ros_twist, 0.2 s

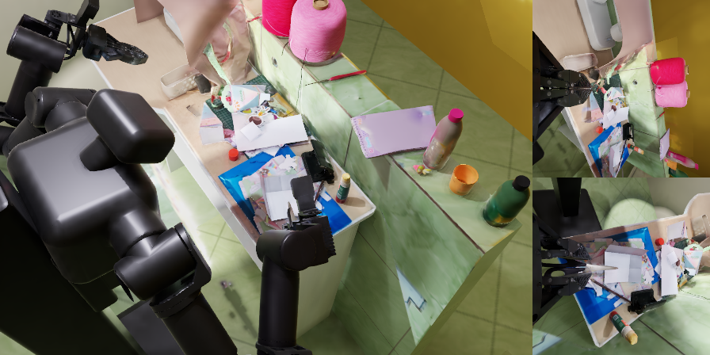R 362 -177 103, 18 50 -84, 94 -35 -1, 25. L 268 444 246, 76 -32 -57, -38 -92 1, 0. Camera -37 -634 1265, 30 45 -84, 83 -56 0

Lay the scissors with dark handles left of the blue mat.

right_twist: {linear: {x: 0.002, y: 0.006, z: 0.010}, angular: {x: 0.00, y: -0.02, z: 0.01}}
right_gripper: {position: 0.000}
left_twist: {linear: {x: 0.000, y: 0.000, z: 0.000}, angular: {x: 0.00, y: 0.00, z: 0.00}}
left_gripper: {position: 0.000}
